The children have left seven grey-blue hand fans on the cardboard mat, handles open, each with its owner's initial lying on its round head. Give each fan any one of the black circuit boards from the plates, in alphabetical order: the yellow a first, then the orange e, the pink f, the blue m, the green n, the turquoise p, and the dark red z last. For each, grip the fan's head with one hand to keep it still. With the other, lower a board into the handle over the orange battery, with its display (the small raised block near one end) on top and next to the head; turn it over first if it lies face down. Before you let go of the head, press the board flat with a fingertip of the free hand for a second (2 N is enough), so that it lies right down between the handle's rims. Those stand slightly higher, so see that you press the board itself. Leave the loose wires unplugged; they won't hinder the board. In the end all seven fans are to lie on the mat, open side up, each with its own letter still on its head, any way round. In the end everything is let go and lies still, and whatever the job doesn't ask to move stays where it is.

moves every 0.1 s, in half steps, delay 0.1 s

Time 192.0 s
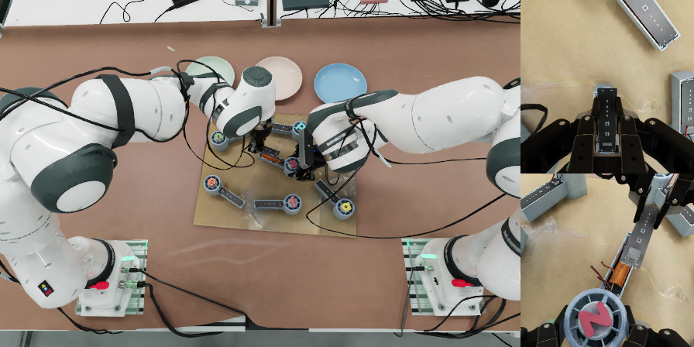C570 R521749350438579501501499600060e606604308 L497740362499600496541505591020e419608305

R502512498 L508526494510506498490
R502512498 L506514502510504498490
R502512498 L506502504508502496490
R502512498 L506492504508502496490
R502512498 L506484506508502496490
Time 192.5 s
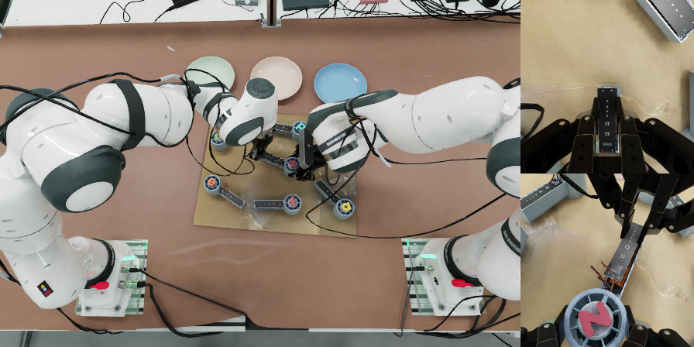C570 R521749350438579501501499600060e606604308 L497745361498600496542505591020e421609305

R502512498 L506482506510502496490
R502512498 L506482506510502496490
R502512498 L504484502508502498490
R502512498 L498486498
R502512498 L494488496
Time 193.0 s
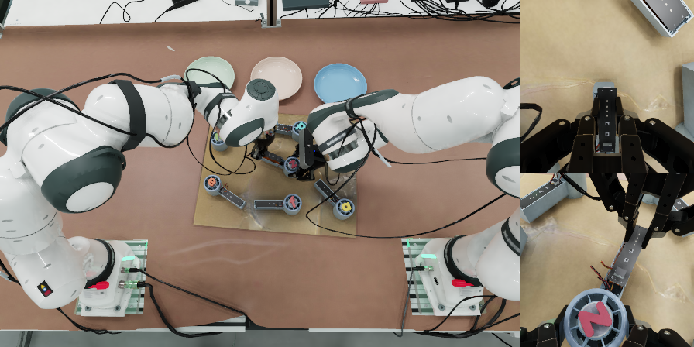C570 R521749350438579501501499600060e606604308 L499744362500600499544501590020e421609305

R502512498 L490490498
R502512498 L490494498
R502512498 L492498500
R502512498
R502512498
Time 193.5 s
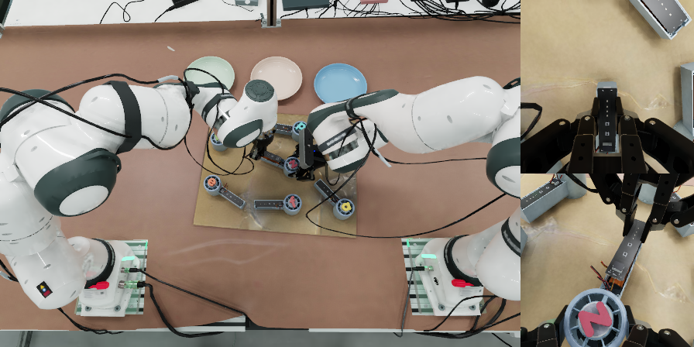C570 R521749350438579501501499600060e606604308 L498742361499600500543500590020e420607304

R502512498 L504504500
R502512498 L504502500
R502512498 L504502502
R502512498 L504502502
R502512498 L502502502
R502512498 L502502502
R502512498 L502502502
R502512498 L502502502
R502512498 L506504502
R502512498 L508504500
R502512498 L516508498500498500490
R502512498 L522510495
R502512498 L524514495500496500490
R502512498 L524516499
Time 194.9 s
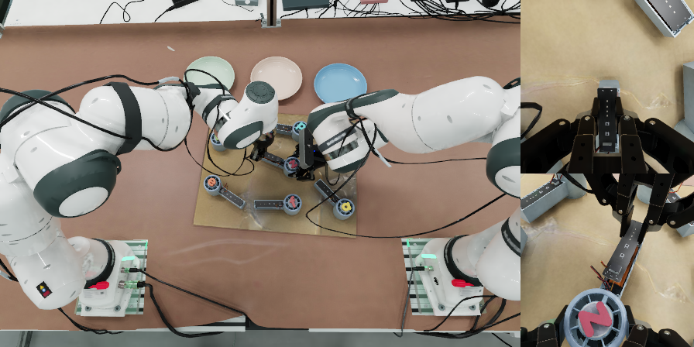C570 R521749350438579501501499600060e606604308 L499743360499600500542500591020e420608303

R502512498 L520518503
R502512498 L516516508
R502512498 L514514510
R502512498 L514510510
R502512498 L514508508
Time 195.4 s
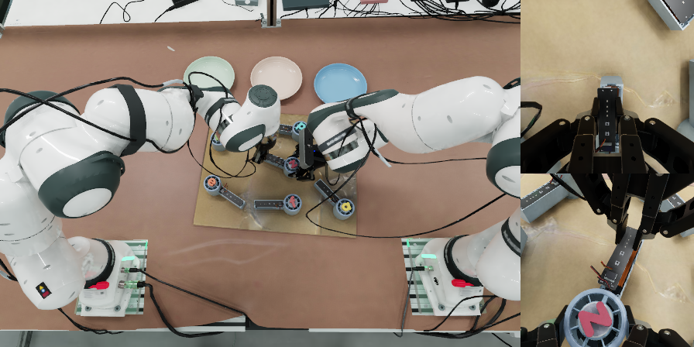C570 R521749350438579501501499600060e606604308 L500744359499600500541500591020e422608304

R502512498 L512506508
R502512498 L512506508
R502512498 L510506506
R502512498 L508506504
R502512498 L504504502
